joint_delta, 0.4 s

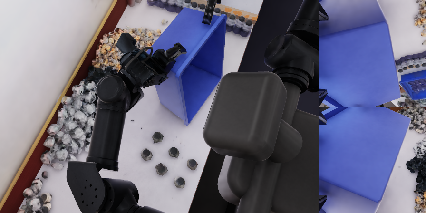R joints 157 -75 -144 -102 -92 73 53, 248 -418 355, -6 70 -71, 8 -71 -70, 100. L joints -68 3 -77 -79 161 43 53, 291 -241 357, -30 -64 -70, -31 -63 71, 99. Camera 166 212 1195, 13 -33 -93, -93 -37 0

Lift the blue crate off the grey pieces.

R508477476516518520503496 L497492499525496517490496
